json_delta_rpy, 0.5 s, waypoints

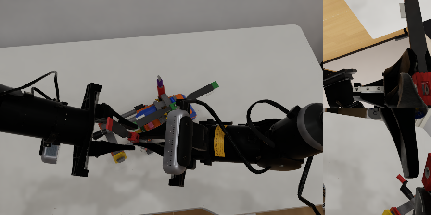R 233 33 250, 30 87 -38, 94 -21 27, 7. L 232 59 275, -1 -82 -58, 94 -21 28, 30. Camera 19 24 718, 51 -6 -86, -11 -99 0

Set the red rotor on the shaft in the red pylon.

{"right": {"rotation": {"roll": -0.1, "pitch": 0.1, "yaw": -0.1}, "grip": 0.00}, "left": {"position": {"x": 0.0, "y": -2.3, "z": -3.5}, "rotation": {"roll": -0.2, "pitch": 0.3, "yaw": -0.2}}}
